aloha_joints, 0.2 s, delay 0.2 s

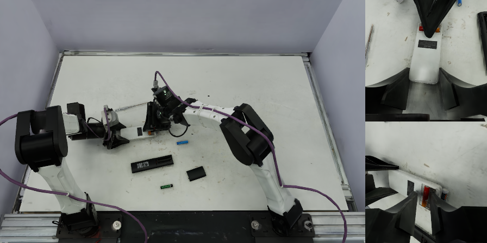R joints 45 132 95 -12 -13 40, 355 138 26, 29 61 -73, 27 -79 -55, 21. L joints 11 111 48 -14 68 74, 333 229 18, 27 -89 -37, -96 -30 1, 56. Camera -164 12 939, 51 0 -86, -1 -100 0
[0.198, 1.929, 0.839, -0.243, 1.181, 1.286, 0.62, 0.777, 2.312, 1.664, -0.211, -0.227, 0.693, 0.24]

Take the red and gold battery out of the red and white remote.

[0.184, 1.951, 0.840, -0.251, 1.224, 1.319, 0.17, 0.778, 2.337, 1.648, -0.254, -0.205, 0.684, 0.00]
